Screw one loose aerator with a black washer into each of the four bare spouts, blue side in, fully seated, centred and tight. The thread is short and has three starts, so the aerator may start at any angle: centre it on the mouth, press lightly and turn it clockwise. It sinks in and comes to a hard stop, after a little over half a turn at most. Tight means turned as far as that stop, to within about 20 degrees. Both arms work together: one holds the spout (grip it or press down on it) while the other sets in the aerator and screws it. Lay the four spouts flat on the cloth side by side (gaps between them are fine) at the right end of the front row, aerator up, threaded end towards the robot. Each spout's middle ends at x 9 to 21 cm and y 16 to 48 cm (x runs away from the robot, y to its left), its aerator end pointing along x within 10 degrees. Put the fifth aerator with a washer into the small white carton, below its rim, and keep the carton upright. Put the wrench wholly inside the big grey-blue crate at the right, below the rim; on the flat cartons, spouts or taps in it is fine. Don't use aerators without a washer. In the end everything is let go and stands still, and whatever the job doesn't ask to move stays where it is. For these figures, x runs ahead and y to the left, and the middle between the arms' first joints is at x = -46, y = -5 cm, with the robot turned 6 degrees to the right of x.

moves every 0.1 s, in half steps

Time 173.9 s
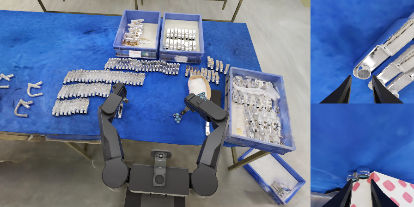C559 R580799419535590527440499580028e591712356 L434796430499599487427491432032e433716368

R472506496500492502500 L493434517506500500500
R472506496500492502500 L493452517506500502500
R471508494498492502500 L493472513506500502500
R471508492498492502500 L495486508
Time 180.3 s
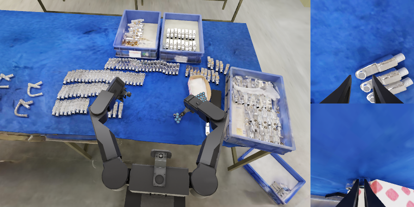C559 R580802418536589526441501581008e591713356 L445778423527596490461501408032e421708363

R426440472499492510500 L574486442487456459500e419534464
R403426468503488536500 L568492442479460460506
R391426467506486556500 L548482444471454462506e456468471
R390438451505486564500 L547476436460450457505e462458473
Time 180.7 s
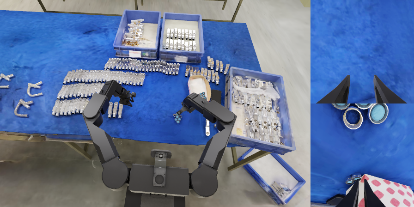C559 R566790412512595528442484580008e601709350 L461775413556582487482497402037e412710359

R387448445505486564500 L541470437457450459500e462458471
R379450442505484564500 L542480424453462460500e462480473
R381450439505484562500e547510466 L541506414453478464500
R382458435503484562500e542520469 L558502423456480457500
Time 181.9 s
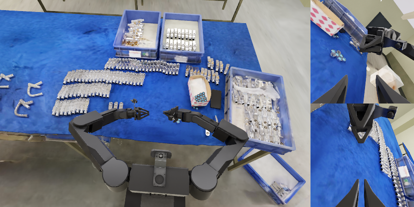C559 R515765389412534534500429571008e622731334 L493764388600504505506431428044e397720349

R420490456499488510500 L554498474493504493500
R435484469500488504500 L545498482496504496500e515520511
R450478474502490506500 L533500481496506496500e508520505
R466480479502492506500 L517504483496504496500
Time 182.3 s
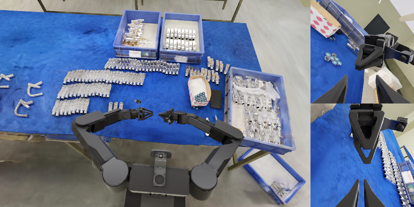C559 R508766387411533532500430571008e618735337 L499762387600502504504430428044e399722351

R470482478502492504500 L511506485
R472484478502492504500 L509504485
R472482476502492504500 L509504485
R472482476502492504500 L509504485
R470482476502492504500 L509504485
R470482476502492504500 L509504485
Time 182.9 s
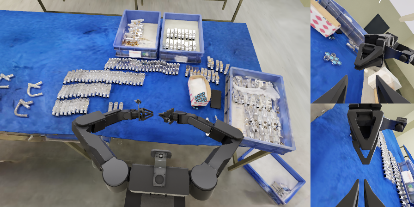C559 R508766387411533533500430571008e618735337 L499763386600502504504430429044e399722351

R470482476502490506500 L507504489
R470482476502490506500 L506502494
R472484478502492504500 L504500496
R472484478502492504500
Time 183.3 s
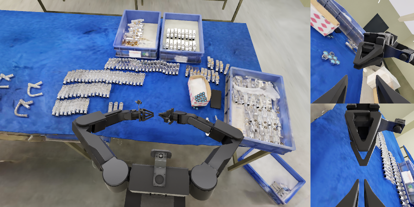C559 R508766387411533532500430571008e618735336 L500763385600501503503429429044e399723351

R472484478502492504500
R472484478502492504500
R472484478502492504500
R484484479502492504500
R494484478502492504500
R531494491509486487500
R568504503518480470500
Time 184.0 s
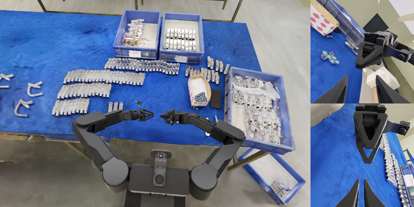C559 R513767385411537527490428568008e620732335 L500763385600501503503429429044e399723351

R586504525525480460505
R589514533526478454505
R583522529526476452510
R580524528524476452508
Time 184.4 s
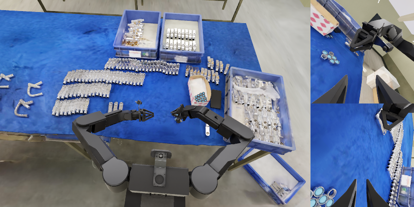C559 R534772392425561523455426550017e624719332 L500763385600501503503429429044e399723351

R580526526524476452511
R578528526524476452507
R580530524522476452510
R580532524522476452507
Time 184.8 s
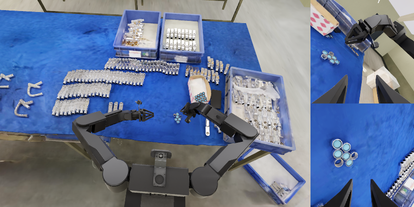C559 R554779399448581526424442528029e624711332 L500763385600501503503429429044e399723351

R580534524524474452508
R578536524522474452505e487464509
R578538524520474452500e485470511
R580538526522474450500
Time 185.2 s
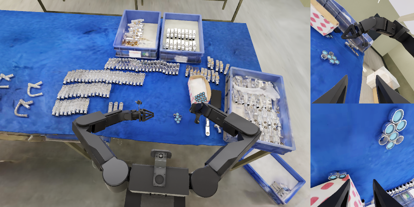C559 R575786405475590536405471506035e623705332 L500763385600501503503429429044e399723351

R574542526522474452500
R572548524520474452500
R542544521512482469500
R509540517503490486500e493538515
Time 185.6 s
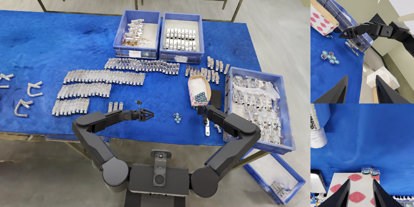C559 R592794411497589546400500493035e622706333 L500763385600501503503429429044e399723351

R479530514502492496500e497542512
R462530503498494506500
R466516499496492502500
R470504500498494502500
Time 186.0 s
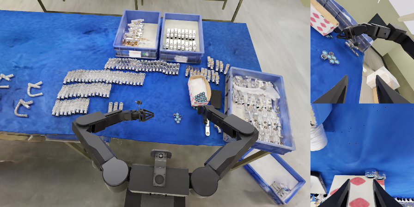C559 R593797412497588547400501493035e623711334 L500763385600501503503429429044e399723351

R466500501500492502500
R464502499498492502500
R466502497498492502500
R464500499498492502500
R466502499498492502500
R464502499500492502500
R466502499500492502500
R464502497498492502500
R464502497498492502500
R464502499498492502500
R464502499498492502500
R456504500498490502500
R448508502498488504500
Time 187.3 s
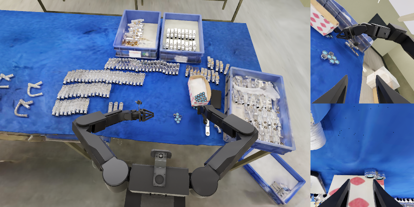C559 R592797413497589546400500493035e622711334 L500763385600501503503429429044e399723351

R442514505498488504500
R444520504496490502500
R450524504496490502500e485528517
R456524506498492504500e487530515
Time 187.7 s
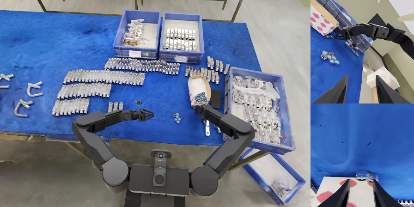C559 R588799414496589546400500490035e620713336 L500763385600501503503429429044e399723351

R464526505498494504500
R466524505498494502500
R464518505498492502500
R464518499496492502500
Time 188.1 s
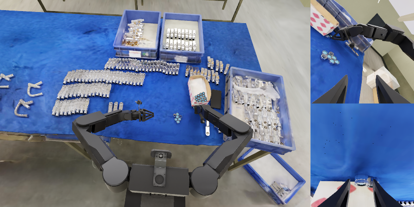C559 R588802416495589546400500490035e619716337 L500763385600501503503429429044e399723351

R466512499498494502500
R466510497498492502500
R461510495496492502500
R463508495498492502500
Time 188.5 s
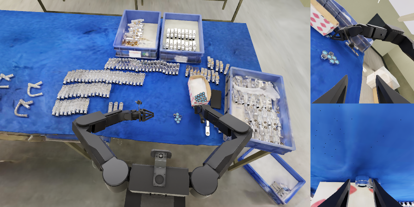C559 R588802417496589546400500490035e619716338 L500763385600501503503429429044e399723351

R461508495498492504500
R463508493496492502500
R465508493498492502500
R465506495498492502500
R465508493496492502500
R465508495498492502500
R465506495498494502500
R465508495498494502500
R463508495498492504500
R461508493496492504500
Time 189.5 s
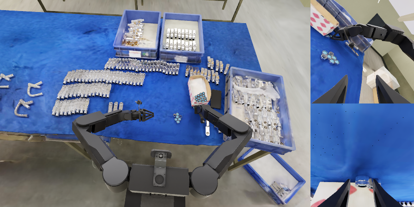C559 R588803417496589546400500491035e619716338 L500763385600501503503429429044e399723351

R465508493496492502500
R465508495498492502500
R466506497498492502500
R465506495498492502500
R466510499498492502500
R466514501498494502500
R466516503498494502500
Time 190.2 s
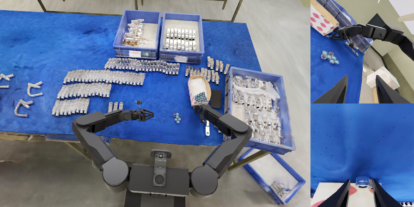C559 R589803417496589546400500491035e618716338 L500763385600501503503429429044e399723351

R462516503498492502500
R464512505498492502500
R462510505498492502500
R464508503498492502500
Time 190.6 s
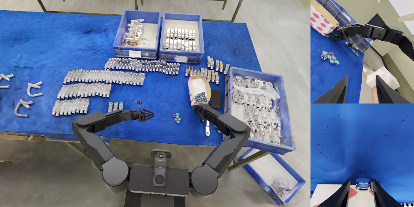C559 R589804419496589546400500491035e617717339 L500763385600501503503429429044e399723351

R464510501498492502500
R464510501498492502500
R464508499498494502500
R462510499498494502500
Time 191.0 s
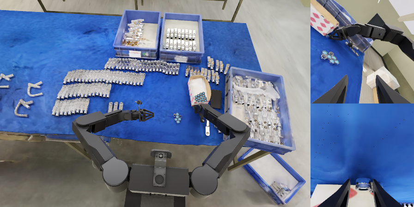C559 R589804419496589546400500490035e617717339 L500763385600501503503429429044e399723351

R462510499498492502500
R462510499498492502500
R464510499498492502500
R464510499498492502500
R464508499498494502500
R462508499498494502500
R462508499498492502500
R462510499498492502500
R462508499498492502500
R462508499498494502500
R462508501500494502500
R460508503498492504500
R462508503498492504494
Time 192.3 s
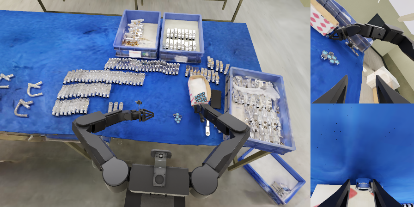C559 R589804419495589545400500490034e617717340 L500763385600501503503429429044e399723351

R464508503500494502494
R462510501500494502488
R460510497498492502488
R462508497498492502488
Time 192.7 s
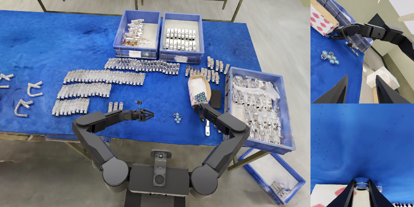C559 R588804419495589545401500490021e617717340 L500763385600501503503429429044e399723351

R464508497498494502488
R464508499498494502494
R464508497498492502494
R464508497498492502494
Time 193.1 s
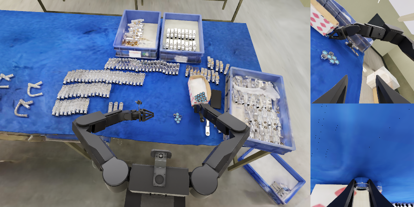C559 R588804419495589545400500490021e617717340 L500763385600501503503429429044e399723351

R466508499498494502504
R465496493500494502500
R465484487498492502500
R451452468497494508500
R440428453493496515500
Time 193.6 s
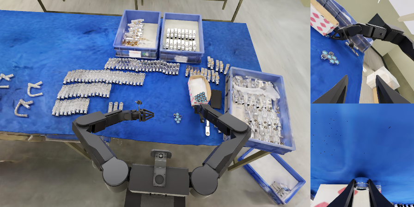C559 R588801416496590543400498494021e618716338 L500763385600501503503429429044e399723351

R402418450487502535500
R370422454480512554500
R354436452479512558500
R355442449478512556500
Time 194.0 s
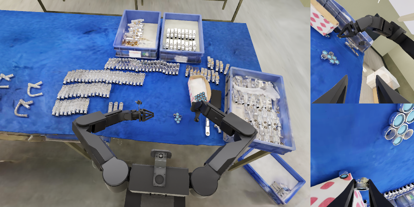C559 R573788409474590534406469510021e623711334 L500763385600501503503429429044e399723351

R359446449476514556500
R363454443474514556500
R365454445476514556500
R363452443476514556500e498534504
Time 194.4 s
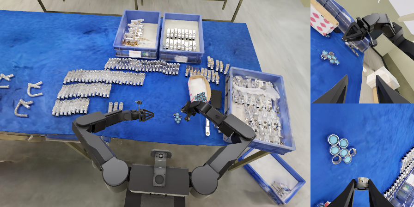C559 R549776400441576527434435538021e625718332 L500763385600501503503429429044e399723351

R365454443478514556500e494540504
R369454440478514554500
R364456437477512558500
R362458433476512556500
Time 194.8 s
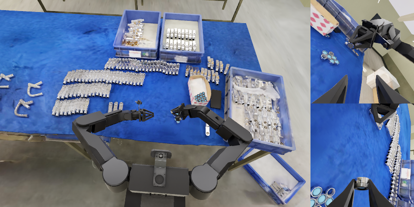C559 R529768393421553530472425560021e625728331 L500763385600501503503429429044e399723351

R364460435476512556500
R364460431478512556500
R387476441487502533500
R409486447497488512500
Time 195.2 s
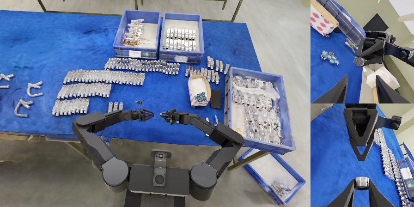C559 R511765386412534534500430572021e620741333 L500763385600501503503429429044e399723351

R439482471502490506500e470502528
R454478480504492506500e480494522
R466484477504490502500
R468484474502490504500
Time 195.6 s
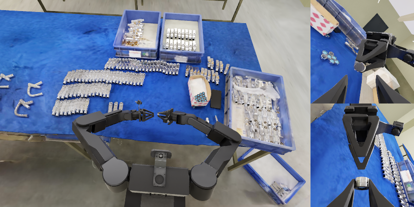C559 R507764386412533534501430571021e618741335 L500763385600501503503429429044e399723351

R470484476502492504500
R472484478502492504500
R472484476502492504500
R472484476502492504500
R472484476502492504500
R472484476502492504500
R472484476502492504500
R472484476502490504500
R472484474502490504500
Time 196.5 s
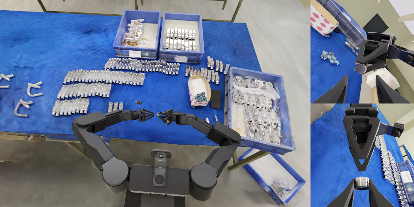C559 R506764385412533534500429571021e618741335 L500763385600501503503429429044e399723351

R478486482502494504500
R483490485
R485492485
R485492485
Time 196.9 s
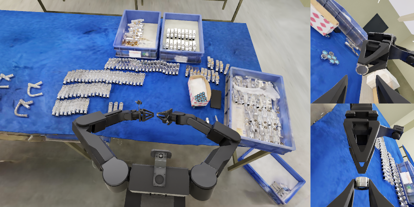C559 R506764385412533533500429571021e617741336 L500763385600501503503429429044e399723351

R485492485
R485492485
R485492485
R487494487
R491496493
